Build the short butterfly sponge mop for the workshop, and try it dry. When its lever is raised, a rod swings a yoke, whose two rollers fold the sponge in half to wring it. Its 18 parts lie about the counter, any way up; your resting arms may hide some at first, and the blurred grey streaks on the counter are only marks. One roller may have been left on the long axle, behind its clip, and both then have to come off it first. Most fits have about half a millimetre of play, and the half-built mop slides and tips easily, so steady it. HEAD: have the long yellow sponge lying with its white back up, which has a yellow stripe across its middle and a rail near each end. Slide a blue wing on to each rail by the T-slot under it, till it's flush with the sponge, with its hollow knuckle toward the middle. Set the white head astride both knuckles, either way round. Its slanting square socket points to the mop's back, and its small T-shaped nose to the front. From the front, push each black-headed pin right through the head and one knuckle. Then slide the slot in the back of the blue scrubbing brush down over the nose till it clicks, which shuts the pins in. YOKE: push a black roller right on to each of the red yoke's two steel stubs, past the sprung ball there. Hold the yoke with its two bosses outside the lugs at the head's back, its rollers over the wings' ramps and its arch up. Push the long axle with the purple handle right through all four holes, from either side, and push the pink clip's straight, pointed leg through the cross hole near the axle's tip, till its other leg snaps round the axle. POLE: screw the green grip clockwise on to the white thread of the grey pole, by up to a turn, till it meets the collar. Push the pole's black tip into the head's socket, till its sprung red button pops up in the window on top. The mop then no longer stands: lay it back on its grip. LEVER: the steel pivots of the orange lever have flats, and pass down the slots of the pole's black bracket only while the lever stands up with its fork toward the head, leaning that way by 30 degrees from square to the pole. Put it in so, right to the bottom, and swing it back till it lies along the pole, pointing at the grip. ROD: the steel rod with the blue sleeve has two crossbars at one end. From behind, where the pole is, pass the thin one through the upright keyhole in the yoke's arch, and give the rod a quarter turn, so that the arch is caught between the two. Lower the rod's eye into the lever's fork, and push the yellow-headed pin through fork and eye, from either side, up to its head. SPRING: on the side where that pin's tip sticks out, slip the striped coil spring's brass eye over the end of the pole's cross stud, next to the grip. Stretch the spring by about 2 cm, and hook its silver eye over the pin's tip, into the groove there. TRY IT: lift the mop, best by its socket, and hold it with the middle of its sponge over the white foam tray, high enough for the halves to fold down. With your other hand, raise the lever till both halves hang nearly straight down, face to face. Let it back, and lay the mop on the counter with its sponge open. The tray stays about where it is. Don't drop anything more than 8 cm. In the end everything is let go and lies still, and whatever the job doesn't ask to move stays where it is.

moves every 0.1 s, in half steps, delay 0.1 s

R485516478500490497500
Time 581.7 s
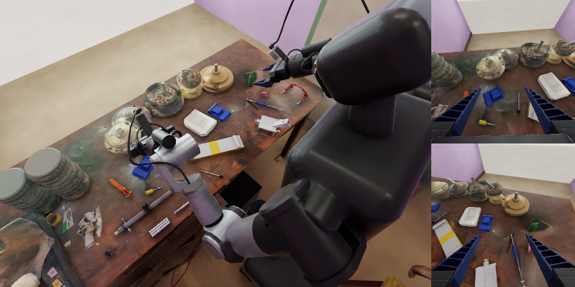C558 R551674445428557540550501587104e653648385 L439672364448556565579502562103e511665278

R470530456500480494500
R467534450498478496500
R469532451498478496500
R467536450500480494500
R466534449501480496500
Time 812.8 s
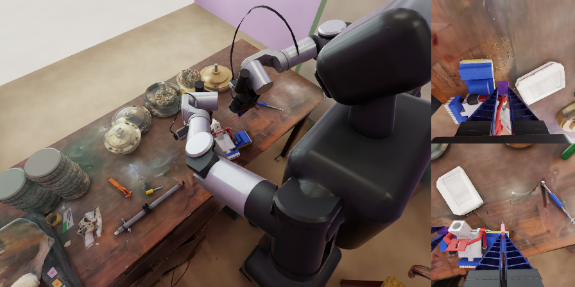C558 R530703411488596523589500545007e597613414 L489717388495599510458489590023e499630318

R477502478491502495495
R480506481491504495495
R480506481491504495495
R485504486493502496495
R488502489496502496495
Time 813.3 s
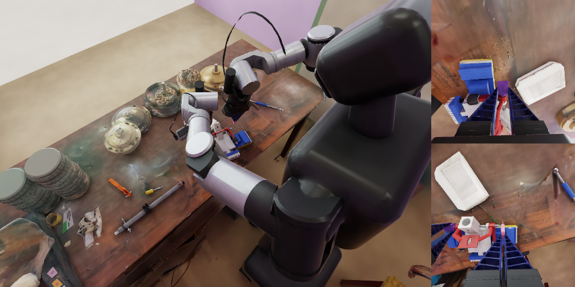C558 R525704405494599515590499543007e588615411 L489717388495599510458489590023e499630318

R491502489496502496495
R488502489494502497495
R490502490
R490500490497502497495
R493500490
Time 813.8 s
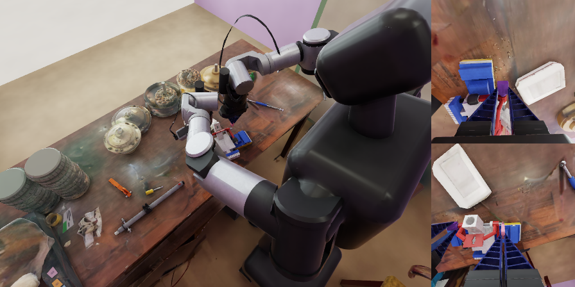C558 R523705403497599511591498541007e585616409 L489717388495599510458489590023e499630318

R494500497e496510496
Re501510499
hold
hold
hold
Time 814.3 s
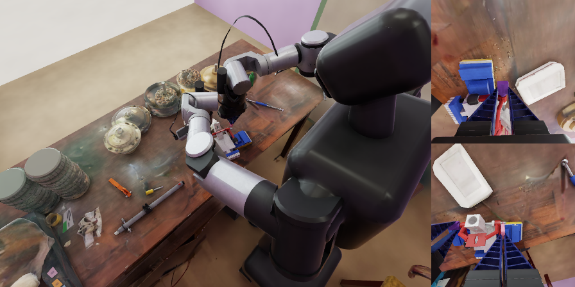C558 R522705402497599511591498541007e583617408 L489717388495599510458489590023e499630318

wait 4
R501502499497500500494
R503506497496498502494
R501504499
hold
hold
hold
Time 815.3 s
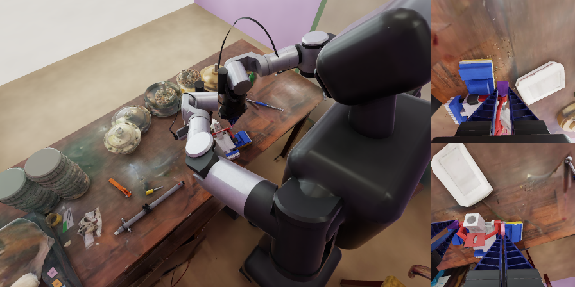C558 R522705402497600509591499542007e584618408 L489717388495599510458489590024e499630318

hold
hold
hold
hold
hold
L501500501
L504500501
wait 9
L503500503
L504500504
hold
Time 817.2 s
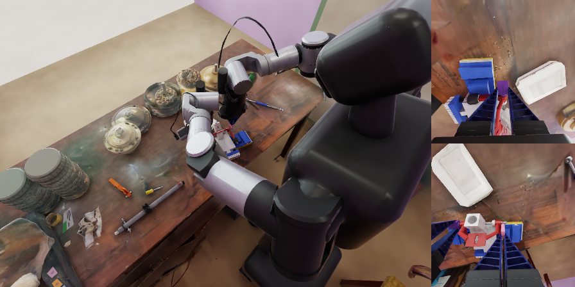C558 R522705402497600509591499542007e584618408 L490717389495599510458489590024e500630318

hold
hold
hold
R504502501501500501494
R506504503
R507504501
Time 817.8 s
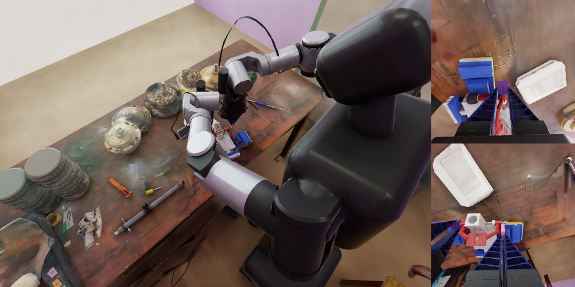C558 R522705402496599509591500542007e585618408 L490717389495599510458489590024e500630319

R503502500
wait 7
R500504500
R501506501501502501494
R501508501
R500510500
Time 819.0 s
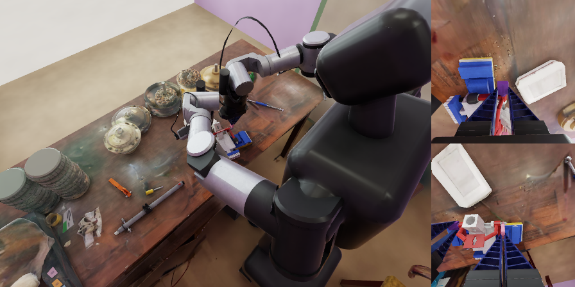C558 R523706402496599510591500541007e585618408 L490717389495599510458489590024e500630319

R499510501
R500512503
R500512503
R499512504
R499512504
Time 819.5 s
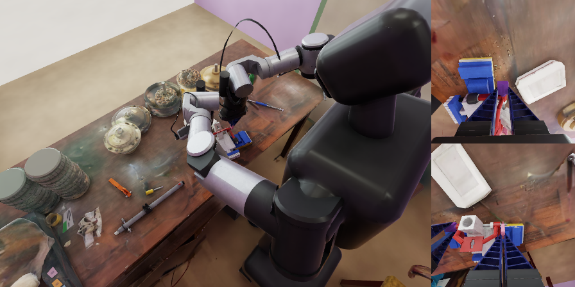C558 R523709402496599510591500541007e585620408 L490717389495599510458489590024e500630319

R500512503
R500508503
hold
hold
hold
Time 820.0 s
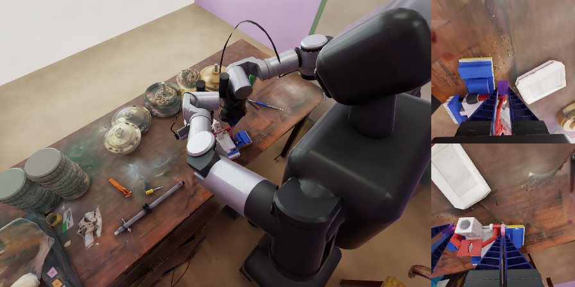C558 R523711402496599510591500541007e585621408 L490717389495599510458489590023e500630319

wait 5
R500500500501500499514 L501500499500500500514
R500500500501500499508 L501500499500500500512
L499502499499500499509
R499496499 L499502499
R499496499
hold
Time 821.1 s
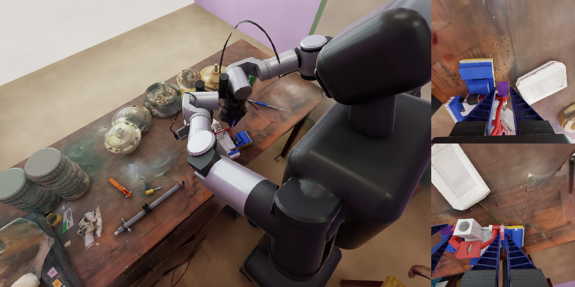C558 R523711403496599511591499541015e585620408 L490717389495599509458490590034e500630319

R500498497
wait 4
R501466496 L501466496
R503432494 L503434491
R509438522507494507500 L485438475503498497500
R521460547512488511500 L476460456503496494500
R528474549510490510500 L471476449503494494500
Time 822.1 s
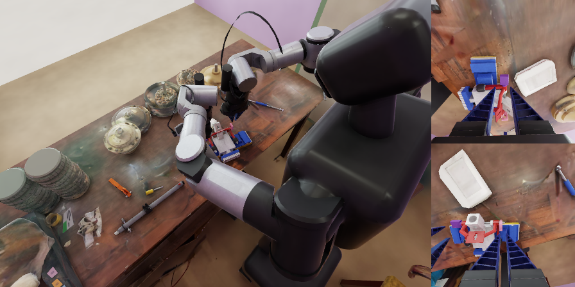C558 R525701405493599514590500543015e589615411 L488707385497599510456490589034e493627313

R528486549510492510508 L473484450503496494500
R532494557513490509508 L466492443501496493500
R536496561513490509500 L463496438501494493500
R525498537506494505500e544504508 L476498458501496496500
R525502540507494504508e541508506 L477500460501496496500
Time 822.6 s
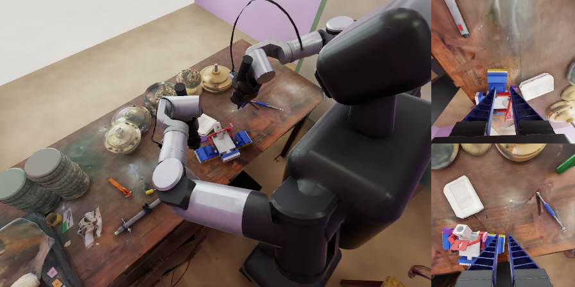C558 R532697420483596523586503551022e603611416 L480703371502599511450491586034e482628297

R527504553510492507508 L469502449500496494500
R536504564510494507500 L457504438500494494500
R524504539506496505500 L475504460
R525506540506496505507 L475506460501496496500
R527508553509492508507 L470508450503496494500
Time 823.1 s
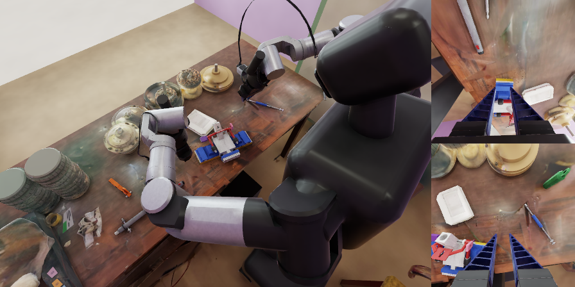C558 R538697432476593529583503556031e614610417 L473704359506599512447493584034e478628286

R538510568510494507500 L457512438501494496500
R525508540507496504500 L475508460
R525510543507496504508 L475510460500496497500
R527512553507492507508 L467514450500494494500
R539514569510494507500 L458518436500492494500
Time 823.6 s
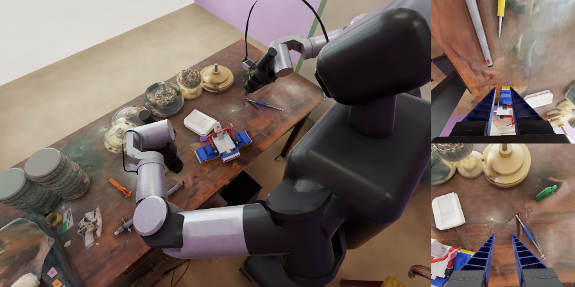C558 R544699445468588534578504562041e624609417 L465706347510599513443494582034e476627276

R527510544507498504500e527508495 L473512458501494496500
R525514543507498504500e524512495 L473516458501494496500
R523516554509494508500 L467522450500494494500
R535518568510494507500 L458528436500492494500
R526512546507496504500 L473518461501494496500
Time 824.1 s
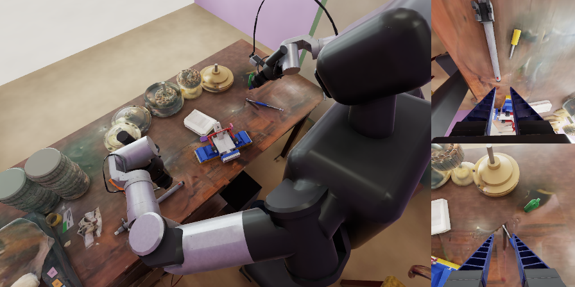C558 R550702460460583539574504567043e631610416 L457710335514598515439497579034e475628268

R523514546507496504500 L473524458498494496500
R520518557510492507500 L472532454501494493500
R529524566510496507500 L469540446500490492500
R521518545506498505500 L478528463500492494500
R515516536506496503500 L488512483
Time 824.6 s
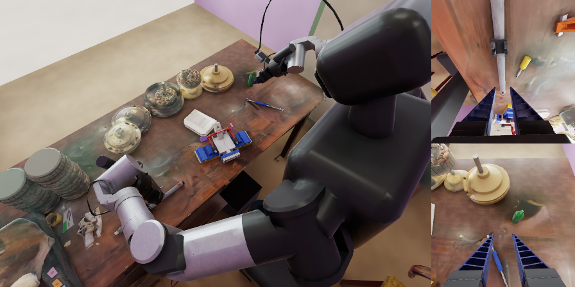C558 R555705473453577543570502571043e633612415 L450717324519597516435500576034e476630265

R511516535507494504500 L497504497
R511516532506498505500
R511514527504498504500
R508512521
R508508518503498500500
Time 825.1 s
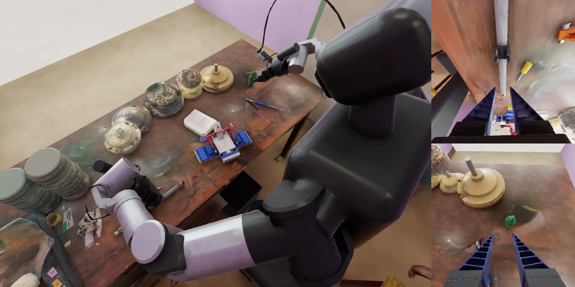C558 R557708481449573545567501574043e632615415 L449718323519597517434500575034e476630265

R502504516e500516497
R503506514503500503500e501516496
R505506513503500503500
R506506511
R505506510501500501500
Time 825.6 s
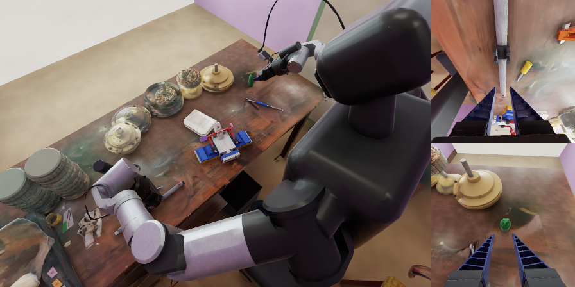C558 R557709485447571546566500575043e631617415 L449718323519597517434500575034e476630265

R503504506
R503504503
hold
hold
hold
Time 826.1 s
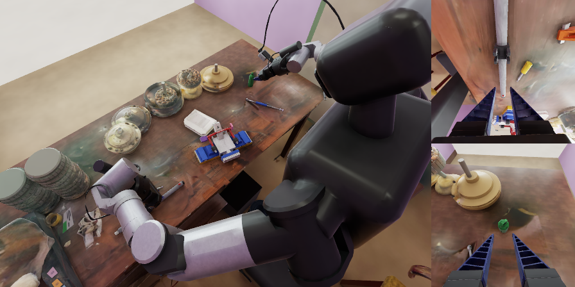C558 R558710486446571546566500575043e630619414 L449718323519597517434500575034e477630265

R493514507 L504516501
R485524513499504501500 L507528504501502501500
R486524515499506501500 L510530504
R495510511 L504518501
R493506510 L503516500
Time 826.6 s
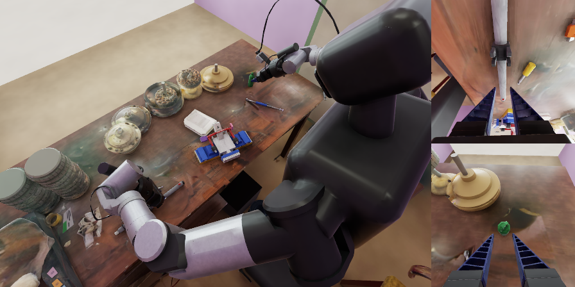C558 R555714488447571547567501574043e626623414 L450722324519597517434499575034e477632266

R492508512 L503516500
R492510509 L504516501
R497510509 L503514500
R497510506 L503514500
R497506503 L500508500
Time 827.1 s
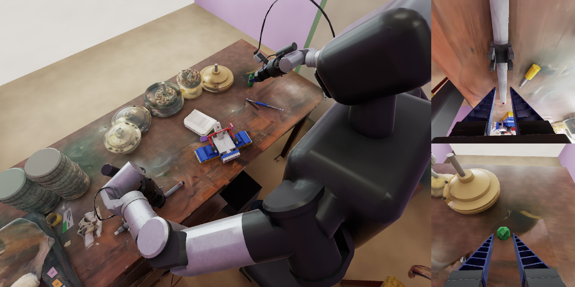C558 R553716490447570547567501574043e623627413 L451726324519597517434499575034e478634268

R499506504 L501508499
R496508504 L500510500
R497506503500502500460 L501508501499500501466
R501502501500502500460 L500502500499500501466
R501500501500500500472 L500498500500500500480
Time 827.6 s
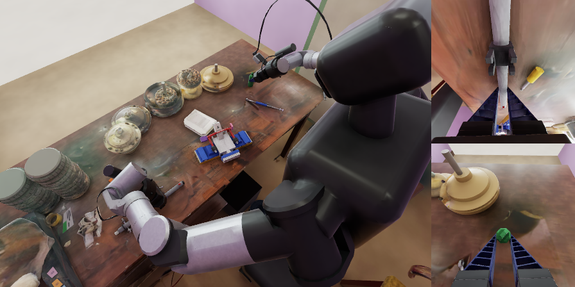C558 R553717491447570547568501574028e620629412 L451728325518597517434499575019e479635269

R500500500500500500475 L500500497500500500483
R501500501500500500475 L499500499500500500483
R500500500501498499475 L499498499500500500483
hold
hold
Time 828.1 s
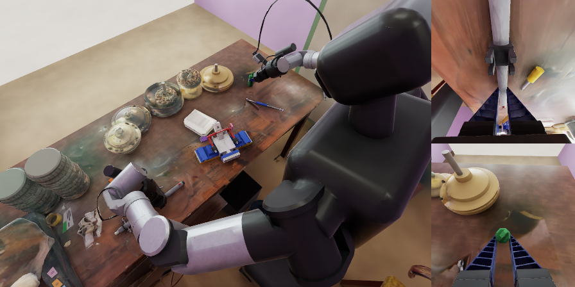C558 R553717491447570547567501574027e621628413 L451728324518597517434499575017e479635268

hold
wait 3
R497472494 L497478497499502501490
R494446492499498501490 L491454495497504506490
R481438477500490506490 L480458489496508513490
R473448458499488507490 L474472484495512517490
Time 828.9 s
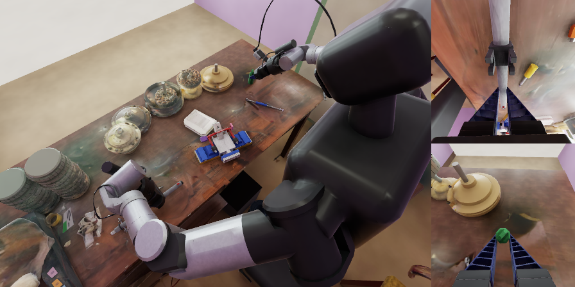C558 R552710489446570547567502575027e624623414 L450723323515598515436498577017e477632265

R472452451499486507490 L472480480494514519490
R481468468500492506490 L481488488498508511490
R482468469500494506490 L483490489498508511490
R476460458499490504490 L477488484495512517490
R469448454499488507490 L474484484494512521490
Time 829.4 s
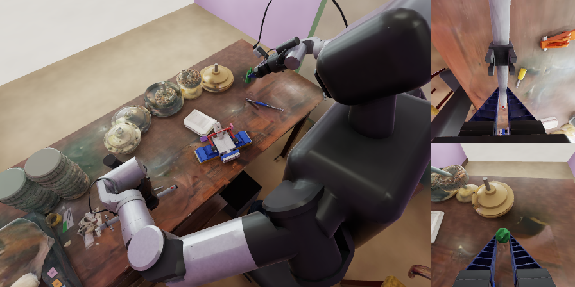C558 R545699479438567541559506580027e631613415 L442717318501600510445492583017e476627260

R479466470500492506490 L485490489496508513490
R481468468500492506490 L487492491496510513490
R476460458500492506490 L480490487495512517490
R470452453499490507490 L478486488494514519490
R479468467499492504490 L487492493495508511490
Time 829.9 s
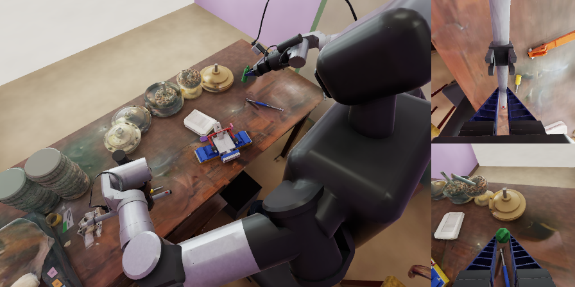C558 R540690469432564536553509584027e635608415 L437714315488599506454489588017e475624257

R481468468500494503490e515496495 L489492498496508513490
R476460458500492506490e518494495 L483488495495512517490
R470454450499490507490 L483486495495514520490
R483472468499494504490 L490492496496508513490
R482470467500494506490 L493494499495508511490
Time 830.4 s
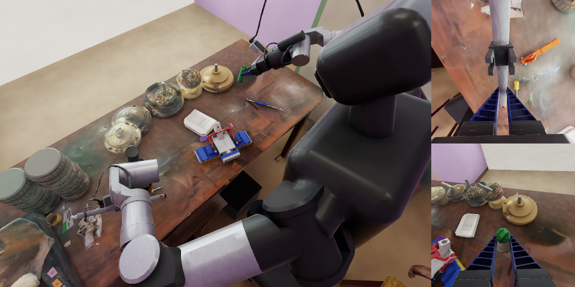C558 R534680459427561530546512588027e639605414 L433711314474597503463487592018e475622255

R476460458500492506490 L486490498495512517490
R470456450500490506490 L486488500495514520490
R481470468500494503490 L493494499496508513490
R481470468500494503490 L499496501495508511490
R476462458500492506490 L490492502494512519490
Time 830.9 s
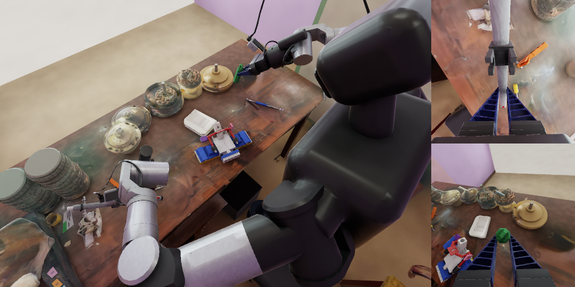C558 R528672449423558525540514590027e640602414 L430709313461592502473487595018e475621253

R469454449500490508490 L492490506494514519490
R481470468499494504490 L496494502496508510490
R479470467500494503490 L496494504496508513490
R475462457500492506490 L493490507494512519490
R467456447500490508490 L499492510494514519490
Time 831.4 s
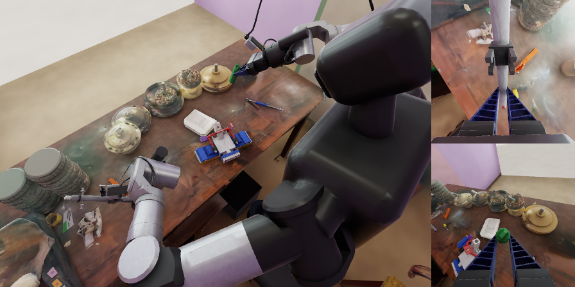C558 R522663439419555520533516593027e640600414 L427707314448585501484489598018e475621253

R481472468502494504490 L500496508498508511490
R479472467500494503490 L503496511496508510490
R472464454499492504490 L500494511495512517490
R464456445499490507490e492512503 L503492517494514519490
R478472465500494506490e494514503 L505498510495508511490
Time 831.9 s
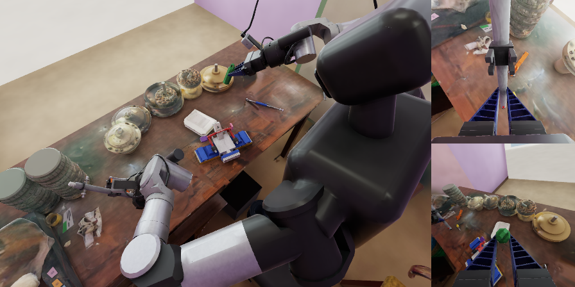C558 R515654427415551514526518595027e638600414 L426704317436576504495492600018e475623254

R480476465500494506490 L506496514496508513490
R474470454499492504490 L503490517495512517490
R467460444499490507490 L508494521494514519490
R478472465500494506490 L503496514496508513490
R479474464499492504490 L509496517496508510490
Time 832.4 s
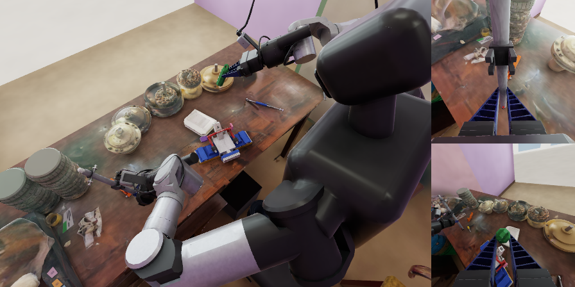C558 R509646417412546508519520596027e635602415 L427702320426567506505497600018e476626257

R470468453500490506490 L506488522495512517490
R464460445500490508490 L512492528494514519490
R478474463499494504490 L509498517496508513490
R478474465500492506490 L510496518496510513490
R472470454500490506490 L511490524495512517490
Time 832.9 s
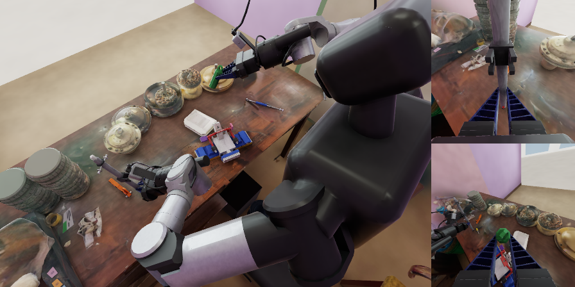C558 R502639406409542501511521597027e630604417 L428700325418556511514502599018e477630260

R464464445499490507490e463524504 L518492531494514519490
R476474464500494506490e475520504 L512494519495508511490
R476476464500492506490 L512496519495508511490
R470476453499490507490 L514488529494512519490
R464468445497488509490 L521492533492514520490
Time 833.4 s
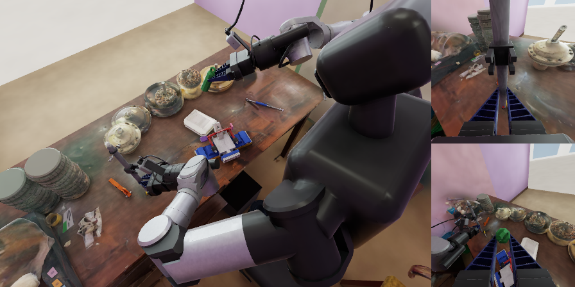C558 R495632394407537494502522598027e623607417 L432697331412544516523509597018e478634264

R478480465499492504490 L512494519496508513490
R475482465500492506490 L513494521496508513490
R466480454500488508490 L518488533494510519490
R461476445500486508490 L527490539492512520490
R475484465500492506490e467518497 L514492524496508513490e513520509
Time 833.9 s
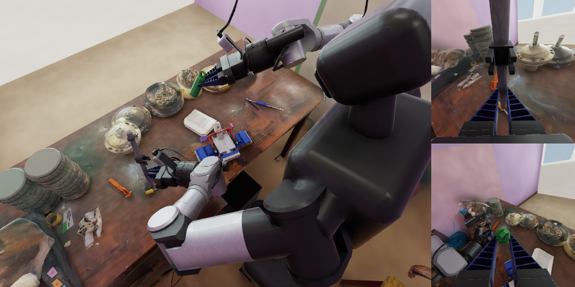C558 R487626382406531484491522597027e614610418 L436695338408531523530518594018e481638270

R490492488e487514496 L521490530493512516490e516524512
L533482547491516524490
L531490540494512519490
L528486537495510517490
L533482544494512521490
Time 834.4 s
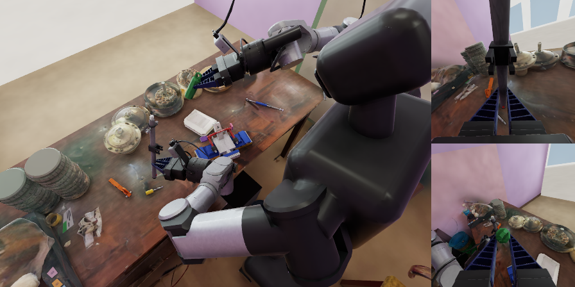C558 R485624379406529482488521597027e610612417 L443691348407517532536529589018e485644276

L535484547495514520490e525528520
L527488536493510516490e524526509
L521494525495506511490
L518492522497506509490
L515492519497506509490
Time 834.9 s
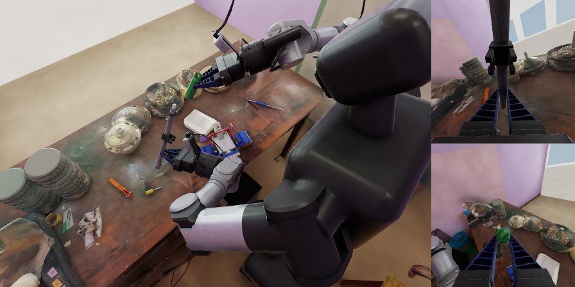C558 R485625379406529482488522597027e610612417 L450688357408506540539538584018e490649281

L512492517497504509490e517518497
L510494512497502506490e518522492
L507500507499500501490
L507496510499502504490
L509496511499504504490
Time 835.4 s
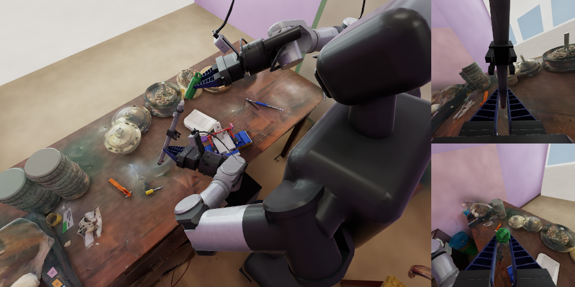C558 R485625379406529482488522597027e610612417 L453686360409502542539542582018e492652281

L509496511499504504490e515516492
L506496508e517518488
hold
hold
hold
